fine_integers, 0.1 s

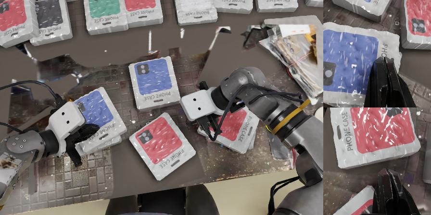R 262 -70 60, -23 53 -82, 92 38 -1, 0. L 242 145 80, 41 -62 -68, -80 -59 6, 0. Camera 101 -3 674, 30 0 -95, -1 -100 0
26157,-6999,5987,-14417,-21540,-4482,0,24214,14460,8010,22945,-11163,9650,0

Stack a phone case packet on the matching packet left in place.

26155,-6980,6000,-14417,-21539,-4472,0,24513,19399,8632,23763,-10705,10132,0
